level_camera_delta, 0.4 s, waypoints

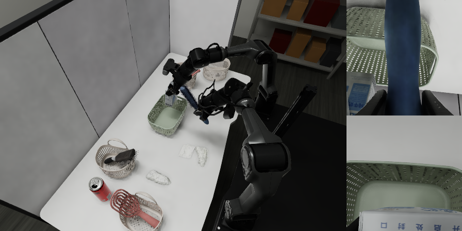R -9 676 684, -51 84 18, 35 1 94, 63. L 103 655 534, -46 84 28, -38 10 -92, 23. Camera 897, 0 79 61, 100 0 0

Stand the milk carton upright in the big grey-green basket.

R498569504500506494489 L500500500500500500477
